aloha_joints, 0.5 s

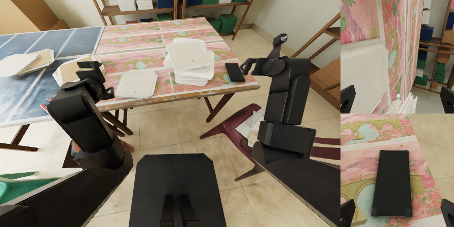R joints -21 23 -12 -99 -23 5 68, 635 -385 99, 82 -5 -56, -6 -100 0, 99. L joints 17 -5 15 129 75 77 -28, 561 302 123, 93 3 -36, 36 3 93, 99. Torso joints 160. Base. Camera 218 24 405, 48 0 -88, -2 -100 -1
[0.301, -0.092, 0.257, 2.252, 1.308, 1.351, -0.486, 0.99, -0.372, 0.398, -0.208, -1.725, -0.395, 0.081, 1.193, 0.99, 0.160, 0.000, 0.000, 0.000]

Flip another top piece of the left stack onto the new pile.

[0.434, -0.112, 0.331, 2.057, 1.213, 1.292, -0.503, 1.00, -0.372, 0.398, -0.208, -1.725, -0.395, 0.081, 1.193, 1.00, 0.160, 0.000, 0.000, 0.000]
